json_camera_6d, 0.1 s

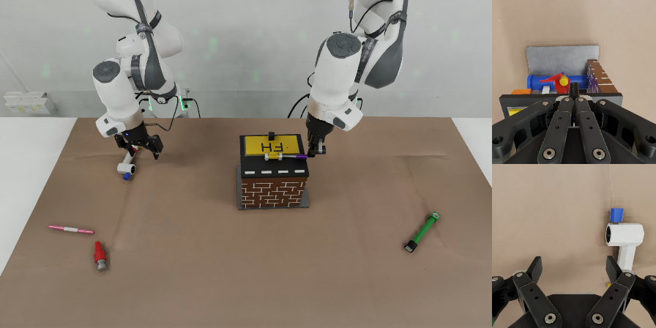R -349 -27 1011, 1 62 78, -99 -12 11, 84. L 193 -30 861, -2 63 78, 2 78 -62, 0. Camera 876, 1 -60 -80
{"right": {"position": [-0.349, -0.027, 1.011], "rotation": [-0.161, 0.772, -0.615, -0.987, -0.120, 0.108], "gripper": 0.084}, "left": {"position": [0.193, -0.030, 0.861], "rotation": [1.000, -0.005, 0.025, 0.020, 0.780, -0.625], "gripper": 0.000}}

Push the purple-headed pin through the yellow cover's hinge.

{"right": {"position": [-0.349, -0.027, 1.011], "rotation": [-0.160, 0.772, -0.615, -0.987, -0.120, 0.106], "gripper": 0.084}, "left": {"position": [0.186, -0.030, 0.862], "rotation": [0.999, -0.020, 0.026, 0.032, 0.779, -0.627], "gripper": 0.000}}
